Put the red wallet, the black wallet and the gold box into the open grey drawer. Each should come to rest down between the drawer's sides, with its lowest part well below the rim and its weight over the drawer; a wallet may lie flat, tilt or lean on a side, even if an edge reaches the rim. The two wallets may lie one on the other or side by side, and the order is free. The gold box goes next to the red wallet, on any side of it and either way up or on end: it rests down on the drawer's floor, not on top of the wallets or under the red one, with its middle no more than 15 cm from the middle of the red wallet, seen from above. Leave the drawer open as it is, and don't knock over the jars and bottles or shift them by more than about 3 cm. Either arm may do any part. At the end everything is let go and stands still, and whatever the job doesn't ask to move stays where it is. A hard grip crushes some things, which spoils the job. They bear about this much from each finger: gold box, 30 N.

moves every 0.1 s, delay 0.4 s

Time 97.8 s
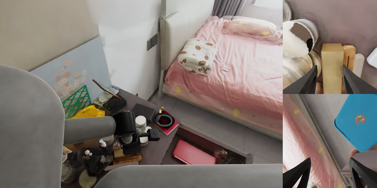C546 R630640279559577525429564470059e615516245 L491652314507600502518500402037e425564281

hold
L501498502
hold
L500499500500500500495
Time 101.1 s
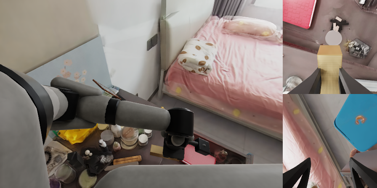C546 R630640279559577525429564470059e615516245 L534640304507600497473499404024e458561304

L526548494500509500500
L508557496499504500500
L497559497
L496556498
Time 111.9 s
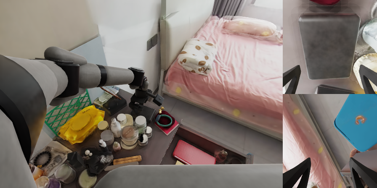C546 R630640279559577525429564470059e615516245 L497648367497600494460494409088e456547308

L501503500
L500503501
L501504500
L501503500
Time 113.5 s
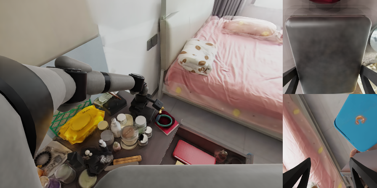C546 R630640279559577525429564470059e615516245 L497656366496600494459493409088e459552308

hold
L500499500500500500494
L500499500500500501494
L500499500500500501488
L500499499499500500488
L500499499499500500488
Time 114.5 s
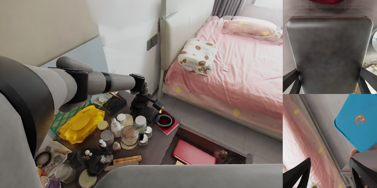C546 R630640279559577525429564470059e615516245 L497656367496600494459493409078e459552308

L500499499500500500504
hold
hold
L500490499
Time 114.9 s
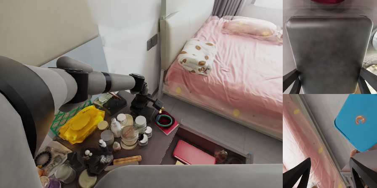C546 R630640279559577525429564470059e615516245 L498655367497600494459493409078e459551308

L501482499
L500464500
L494449504
L504445497
L515449488501501501500
L533472473500503500500
L543491466501503500500
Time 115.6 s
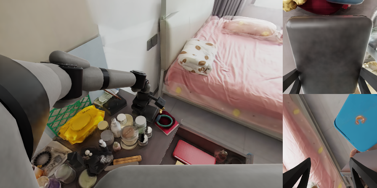C546 R630640279559577525429564470059e615516245 L500645365498600493458493409078e457546307

L550503461501503500500e513510504
L554505459501504499500e517515505
L555504461501504498500
L553504462502504499500
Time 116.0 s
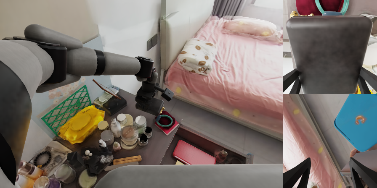C546 R630640279559577525429564470059e615516245 L509632358496600495458494410078e456538307

L554504461502504499500
L555504458501505498500
L555505458502505498500
L554506459502504498500
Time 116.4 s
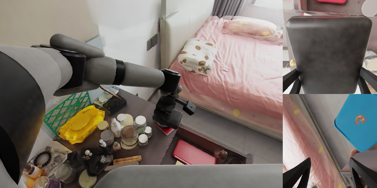C546 R630640279559577525429564470059e615516245 L532635341497600497454496411078e465543309

L549519463501504498500
L543530470502503499500
L522548483
L510557493
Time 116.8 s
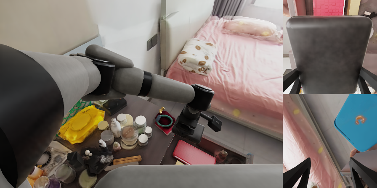C546 R630640279559577525429564470059e615516245 L551637327498600498449497414078e477550310

L501558500e508539484
L496558500e507537482
L498546497
L503534496
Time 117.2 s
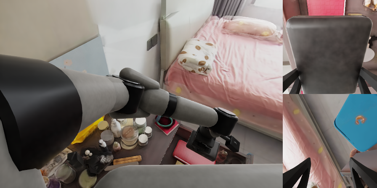C546 R630640279559577525429564470059e615516245 L562654320499600500447500415078e489562306

L506520498
L505513500
L503506499
L502501500
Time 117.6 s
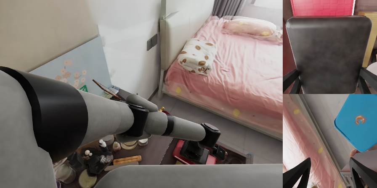C546 R630640279559577525429564470059e615516245 L559674320498600499448498415078e492573300

L502499501
L502499502
L501499502
L501499502
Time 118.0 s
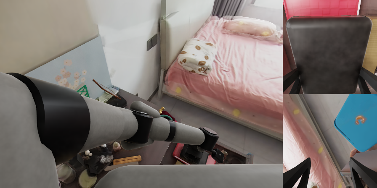C546 R630640279559577525429564470059e615516245 L560677320498600499448498415078e494576298

hold
hold
L500501501
L500503501
L500504500
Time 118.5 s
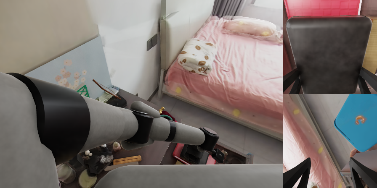C546 R630640279559577525429564470059e615516245 L560677320498600500448499415078e495576298

L501502499
L501502500
L501503500
L501504500
L501503500
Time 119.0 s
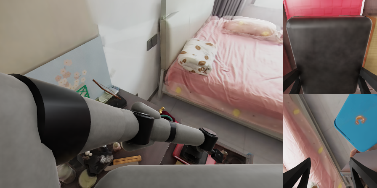C546 R630640279559577525429564470059e615516245 L560679321498600500447499415078e495577298

L501502500
L500500500
L500500500
hold
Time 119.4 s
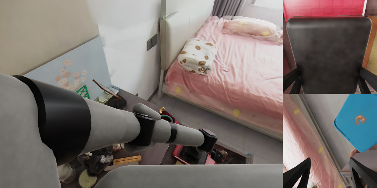C546 R630640279559577525429564470059e615516245 L560680321498600500447499415078e496577297

hold
L500500500500500500514
L499500500500500500512
L500500500500500500509
hold
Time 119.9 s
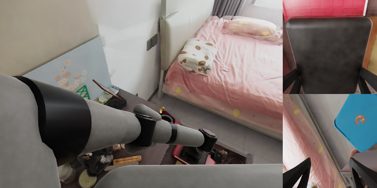C546 R630640279559577525429564470059e615516245 L560681321498600500447499415078e496577297

hold
hold
L500492500
L500485500
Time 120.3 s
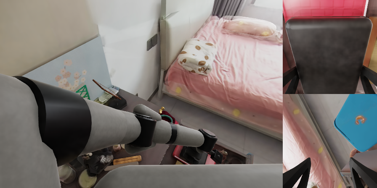C546 R630640279559577525429564470059e615516245 L560681321498600501447500415088e496577297

L500471499
L497463502
L493456502
L494451502
L496447498
L495448495
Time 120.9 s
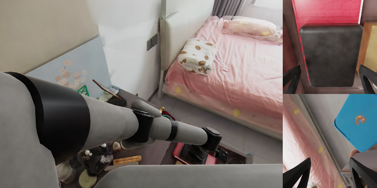C546 R630640279559577525429564470059e615516245 L563671320501600501446501416088e493573300

L494455492
L494462492
L495474493
L496481493
